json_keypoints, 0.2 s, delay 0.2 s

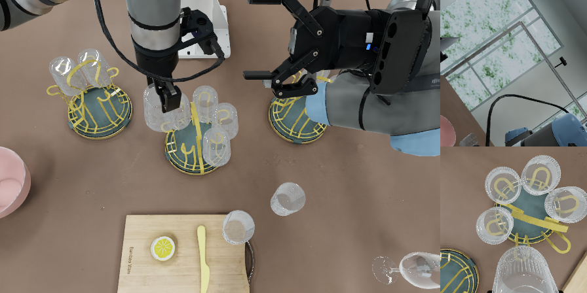R 485 -87 301, 2 -9 -100, 90 43 -3, 66. L 565 53 542, -2 -100 -1, -57 0 82, 88. Camera 834 -16 815, -40 9 -91, 7 100 7
{"right": {"points": [483.2, -76.2, 420.3, 446.2, -105.7, 301.9, 523.8, -68.2, 299.7]}, "left": {"points": [567.1, 172.8, 542.9, 534.5, 53.0, 586.4, 596.0, 52.6, 498.1]}}

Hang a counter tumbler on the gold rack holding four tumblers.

{"right": {"points": [483.2, -77.5, 395.4, 464.1, -98.0, 276.5, 505.5, -78.0, 275.3]}, "left": {"points": [567.2, 172.8, 543.0, 534.5, 53.0, 586.4, 596.1, 52.5, 498.3]}}
